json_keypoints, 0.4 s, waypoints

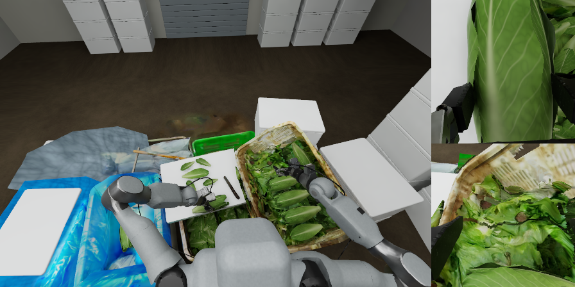R 541 -316 670, 79 23 -57, 29 -96 1, 100. L 424 87 418, 18 -38 -91, -95 -31 -6, 66. Camera -46 71 1622, 62 -2 -78, -5 -100 -1
{"right": {"points": [447.0, -344.1, 738.2, 523.8, -258.4, 668.9, 559.1, -373.5, 670.4]}, "left": {"points": [402.1, 132.3, 527.0, 382.9, 73.4, 415.6, 464.3, 99.7, 420.7]}}

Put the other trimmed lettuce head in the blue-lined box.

{"left": {"points": [392.1, 140.2, 603.5, 384.5, 79.6, 492.8, 455.2, 115.7, 496.7]}}
